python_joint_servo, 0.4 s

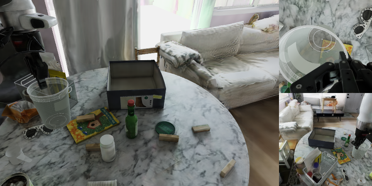R joints 4 -10 2 -132 -8 120 19, 470 24 255, -6 -12 -99, 16 98 -13, 4. Camera 243 -503 576, 68 45 -58, 57 -82 2
arm.servo_j([0.073, -0.171, 0.031, -2.305, -0.135, 2.090, 0.324])
arm.gripper.move(0.004)

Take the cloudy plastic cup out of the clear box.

arm.servo_j([0.004, -0.287, -0.026, -2.476, -0.139, 2.184, 0.375])
arm.gripper.move(0.000)
